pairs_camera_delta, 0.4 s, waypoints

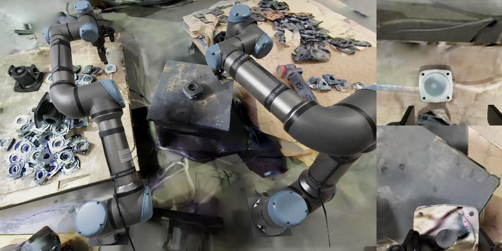R 176 -231 1005, 0 49 87, 93 -33 19, 76. L -478 -386 1252, 0 49 87, 29 83 -47, 87. Camera 1011, 0 -49 -87

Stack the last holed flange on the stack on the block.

R: position x=-133 y=+60 z=-66 rotation rx=-0.3 ry=-7.3 rz=-13.4 grip=-23 | L: position x=+0 y=+0 z=+0 grip=+1
